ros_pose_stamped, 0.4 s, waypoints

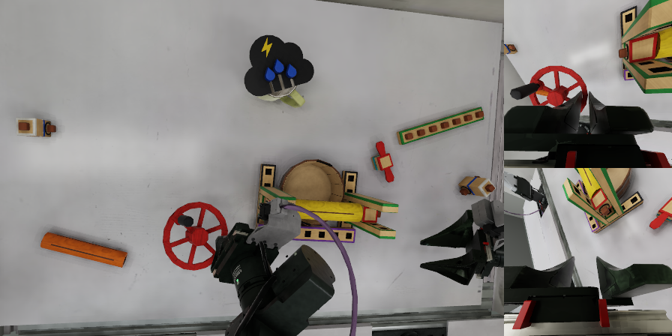R 266 -243 144, -3 84 -53, 72 -35 -59, 47. L 292 155 138, 47 15 -87, -28 -91 -31, 11. Camera 449 208 702, -5 -17 -98, 4 -99 16
right_pose: {position: {x: 0.2659, y: -0.2430, z: 0.1445}, orientation: {x: -0.802, y: -0.352, z: -0.178, w: 0.448}}
right_gripper: {position: 0.0467}
left_pose: {position: {x: 0.2921, y: 0.1546, z: 0.1376}, orientation: {x: -0.951, y: 0.178, z: -0.224, w: 0.119}}
left_gripper: {position: 0.0113}

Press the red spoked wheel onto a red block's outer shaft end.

right_pose: {position: {x: 0.2499, y: -0.2350, z: 0.2146}, orientation: {x: -0.908, y: -0.155, z: -0.049, w: 0.386}}
right_gripper: {position: 0.0468}
left_pose: {position: {x: 0.2255, y: 0.0673, z: 0.1743}, orientation: {x: -0.872, y: 0.399, z: -0.244, w: 0.143}}
left_gripper: {position: 0.0000}
